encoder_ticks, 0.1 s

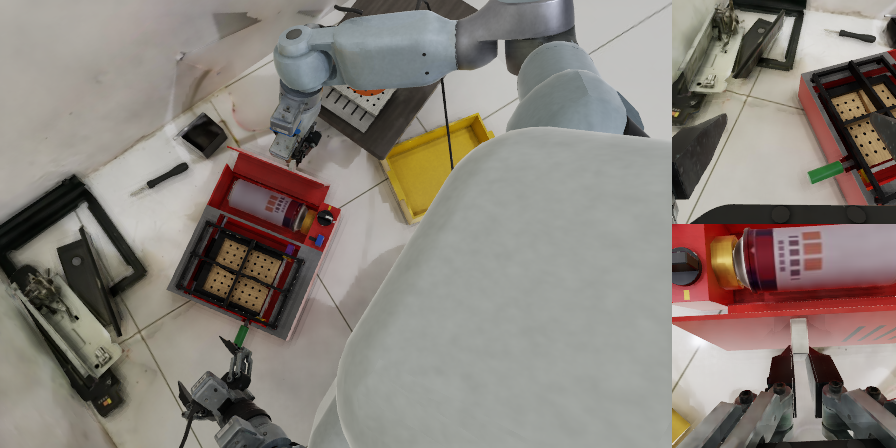R joints -40 44 -18 84 -18 -11 -68, 374 -217 116, -5 29 -95, 99 16 0, 10. L joints 115 -72 -28 -123 -12 14 -2, 294 200 228, 79 -15 -59, -17 -99 3, 101. Camera 113 39 1200, 11 -17 -98, -85 -53 0
1596,2544,1845,3008,1845,1927,1280,10,3358,1223,1729,654,1912,2207,2023,101

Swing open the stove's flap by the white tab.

1596,2546,1846,3018,1849,1934,1275,0,3358,1223,1729,654,1912,2207,2023,101
